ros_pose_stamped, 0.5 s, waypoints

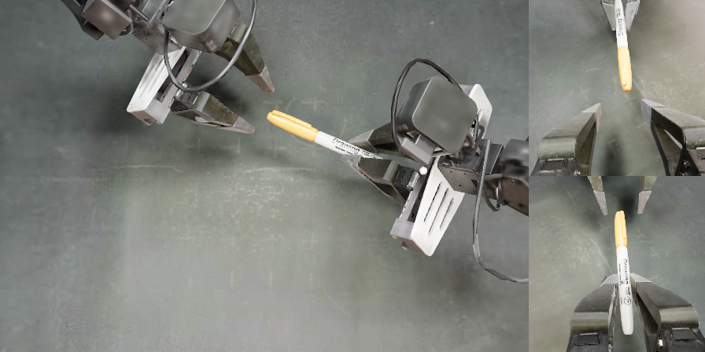R 85 -101 67, 34 74 -58, 91 -42 1, 11. L 140 4 61, -35 -74 -58, -91 42 1, 44. Camera -126 -11 708, 28 0 -96, 2 -100 1
right_pose: {position: {x: 0.0855, y: -0.1009, z: 0.0672}, orientation: {x: -0.747, y: -0.481, z: -0.388, w: 0.246}}
right_gripper: {position: 0.0110}
left_pose: {position: {x: 0.1401, y: 0.0038, z: 0.0608}, orientation: {x: 0.481, y: -0.747, z: 0.242, w: 0.391}}
left_gripper: {position: 0.0442}

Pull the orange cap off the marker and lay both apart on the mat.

right_pose: {position: {x: 0.0862, y: -0.1019, z: 0.0664}, orientation: {x: -0.747, y: -0.482, z: -0.388, w: 0.244}}
right_gripper: {position: 0.0000}
left_pose: {position: {x: 0.1229, y: -0.0243, z: 0.0596}, orientation: {x: 0.482, y: -0.738, z: 0.252, w: 0.399}}
left_gripper: {position: 0.0438}
